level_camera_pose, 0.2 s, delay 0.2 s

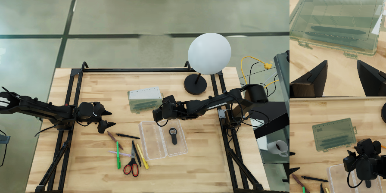R 89 925 366, -53 73 43, 83 33 45, 36. L -187 959 322, 81 57 12, -39 38 84, 80. Camera 1005, 0 90 43, 100 0 0
R522731341447573543583533545036 L453740331581557512461538584080

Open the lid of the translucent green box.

R520734342464582544592523533036
